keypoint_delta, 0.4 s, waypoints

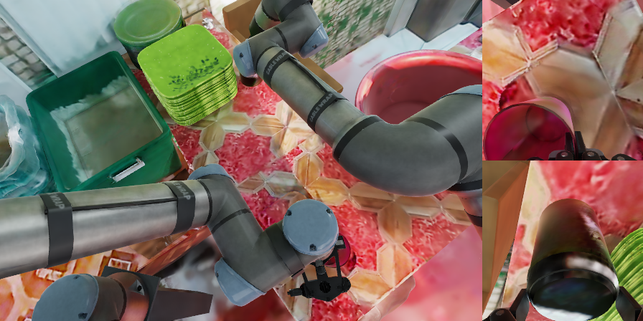R -45 649 722, -39 87 28, -59 0 -81, 82. L 102 700 101, 15 99 3, -98 15 -14, 5. Camera 964, -9 89 45, 99 10 0

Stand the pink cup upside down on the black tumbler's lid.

R501498500505499504498499495 L500500500505499501495500499
